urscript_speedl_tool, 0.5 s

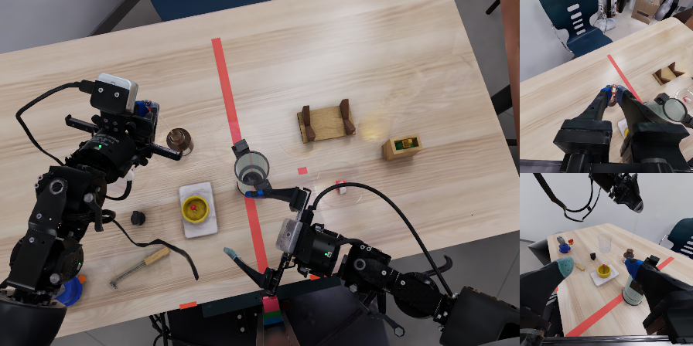R -29 607 55, -93 13 35, 35 0 94, 83. L -161 563 224, 26 57 78, 95 -1 -31, 5. Camera 779, 1 98 21, 100 -1 0

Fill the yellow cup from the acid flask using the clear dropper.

speedl(in_tool([0.000, 0.000, 0.000, 0.00, 0.00, 0.00]), a=5) # right
rq_move(27) # right
speedl(in_tool([-0.006, 0.002, 0.007, -0.01, -0.02, 0.00]), a=5) # left
rq_move(255) # left
